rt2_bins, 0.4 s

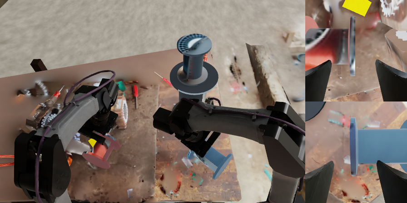R 244 -114 106, 31 -42 -85, -81 -59 0, 71. L 347 213 116, 20 36 -91, 88 -48 1, 73. Camera -118 25 823, 64 -1 -77, -14 -99 -10

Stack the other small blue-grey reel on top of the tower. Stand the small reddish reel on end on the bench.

0 129 128 128 129 127 130 255 128 128 128 128 127 129 255
